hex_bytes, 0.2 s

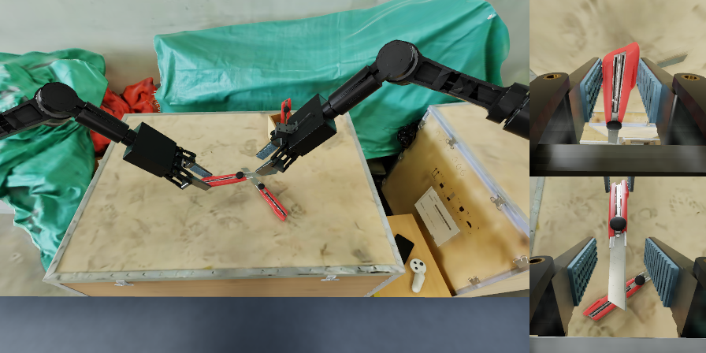R -4 481 412, -64 77 1, 0 -1 100, 42. L -161 553 410, 64 77 3, -6 1 100, 30. Base. Head 0 53. Camera 665, 0 79 61, 100 0 0

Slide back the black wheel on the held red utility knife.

83D7FE8C07F9815801CEE800800800800800800FFF800800800800800
